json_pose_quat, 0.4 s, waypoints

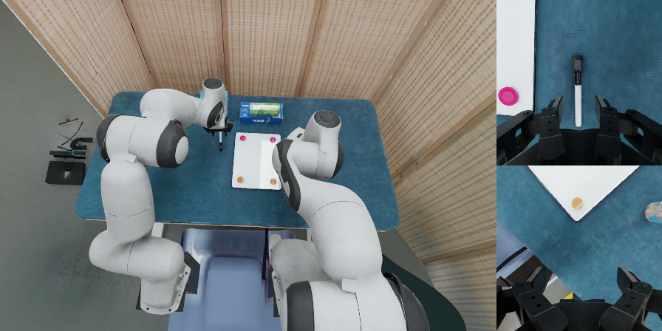R 329 -245 235, 1 0 -100, 75 -66 1, 85. L 601 98 61, 0 0 -100, -12 99 0, 39. Camera -119 -45 1124, 47 0 -88, 4 -100 2
{"right": {"position": [0.329, -0.245, 0.235], "rotation": [0.003, 0.910, 0.414, 0.003], "gripper": 0.085}, "left": {"position": [0.601, 0.098, 0.061], "rotation": [0.002, -0.059, 0.998, -0.001], "gripper": 0.039}}

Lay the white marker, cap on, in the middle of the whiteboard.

{"left": {"position": [0.606, 0.096, 0.057], "rotation": [0.002, -0.058, 0.998, 0.000], "gripper": 0.038}}
